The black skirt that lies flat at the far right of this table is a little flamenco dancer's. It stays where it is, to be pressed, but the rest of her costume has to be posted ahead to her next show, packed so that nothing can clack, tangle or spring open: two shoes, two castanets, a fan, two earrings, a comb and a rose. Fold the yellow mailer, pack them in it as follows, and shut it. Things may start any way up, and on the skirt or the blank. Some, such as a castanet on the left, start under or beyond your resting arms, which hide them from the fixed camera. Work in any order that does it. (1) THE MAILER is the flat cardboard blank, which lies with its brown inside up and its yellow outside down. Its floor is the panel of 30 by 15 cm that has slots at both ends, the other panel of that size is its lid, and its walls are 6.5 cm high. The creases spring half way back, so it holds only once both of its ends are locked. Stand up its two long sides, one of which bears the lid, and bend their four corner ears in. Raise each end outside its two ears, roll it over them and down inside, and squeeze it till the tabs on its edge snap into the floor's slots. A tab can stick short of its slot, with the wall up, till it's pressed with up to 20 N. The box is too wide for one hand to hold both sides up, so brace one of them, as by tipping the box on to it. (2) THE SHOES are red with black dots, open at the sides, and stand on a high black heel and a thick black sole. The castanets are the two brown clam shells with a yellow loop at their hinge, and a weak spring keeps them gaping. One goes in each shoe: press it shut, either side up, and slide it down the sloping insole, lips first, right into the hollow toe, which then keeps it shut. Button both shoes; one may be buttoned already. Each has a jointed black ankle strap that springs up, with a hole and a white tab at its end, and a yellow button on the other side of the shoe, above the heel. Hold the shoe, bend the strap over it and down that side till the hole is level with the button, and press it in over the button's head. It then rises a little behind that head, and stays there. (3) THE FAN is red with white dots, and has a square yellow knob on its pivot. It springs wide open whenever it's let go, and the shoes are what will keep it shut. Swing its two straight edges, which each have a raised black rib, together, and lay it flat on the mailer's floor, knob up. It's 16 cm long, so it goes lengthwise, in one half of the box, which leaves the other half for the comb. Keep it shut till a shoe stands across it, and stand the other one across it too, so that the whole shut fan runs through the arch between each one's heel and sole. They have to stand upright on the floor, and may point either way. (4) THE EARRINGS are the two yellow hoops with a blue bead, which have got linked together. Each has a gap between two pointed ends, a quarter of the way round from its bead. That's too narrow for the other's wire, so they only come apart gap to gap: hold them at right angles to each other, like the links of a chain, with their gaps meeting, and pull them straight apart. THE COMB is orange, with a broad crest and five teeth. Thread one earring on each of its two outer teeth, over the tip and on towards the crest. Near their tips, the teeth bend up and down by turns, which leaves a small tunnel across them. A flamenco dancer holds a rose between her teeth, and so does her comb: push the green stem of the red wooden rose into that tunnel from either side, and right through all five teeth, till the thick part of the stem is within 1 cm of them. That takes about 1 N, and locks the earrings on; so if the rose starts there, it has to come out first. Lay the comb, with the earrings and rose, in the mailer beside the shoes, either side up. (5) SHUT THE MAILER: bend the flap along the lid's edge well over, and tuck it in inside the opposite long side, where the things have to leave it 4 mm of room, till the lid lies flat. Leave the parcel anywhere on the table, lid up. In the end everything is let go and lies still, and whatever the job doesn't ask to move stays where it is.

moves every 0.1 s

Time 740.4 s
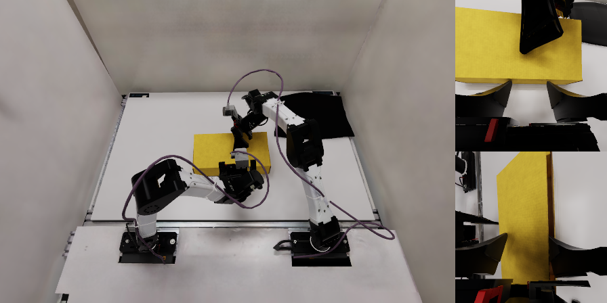C556 R503712399423560476503541591084 L505716374500539592600496502086

R501499493494501499500 L494497504502497501500
R501499493494501499500 L494497504502497501500
R501499493494501499500 L494496504502497501500
R501499493494501499500 L494496504502497501500
R501499493494501499500 L494497504502497501500
R501499493494501499500 L494497504502497501500
